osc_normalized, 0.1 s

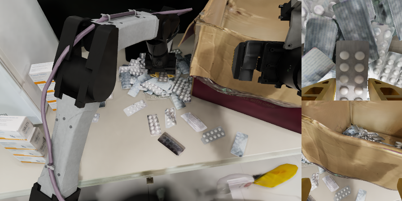R 269 -173 309, 84 2 -55, 1 -100 -1, 94. L 483 49 48, 24 -9 -97, -3 -100 8, 35. Camera -57 -6 573, 62 12 -78, 14 -99 -5

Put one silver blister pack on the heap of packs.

[0.000, 0.000, 0.000, 0.000, 0.000, 0.000, -1.00, 0.001, 0.002, -0.003, 0.000, 0.000, 0.000, 0.40]
